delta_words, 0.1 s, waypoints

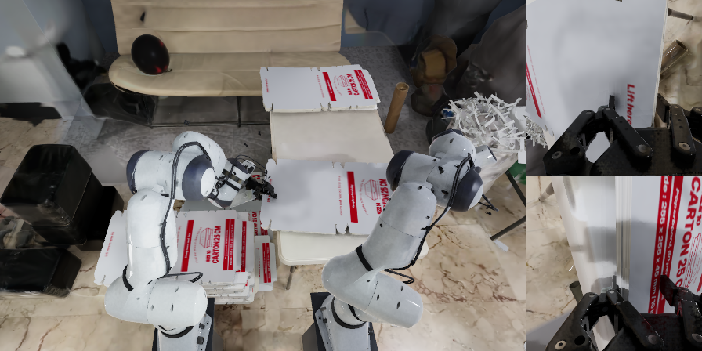R 616 1102 673, -55 83 5, -83 -56 8, 58. L 36 1150 667, 69 72 -6, -72 69 7, 56. Camera 1152, 0 82 57, 100 -1 0

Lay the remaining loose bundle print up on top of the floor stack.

R left 3 up 5 away 2 tipaway 0 close 38 L right 0 tipaway 0 close 40
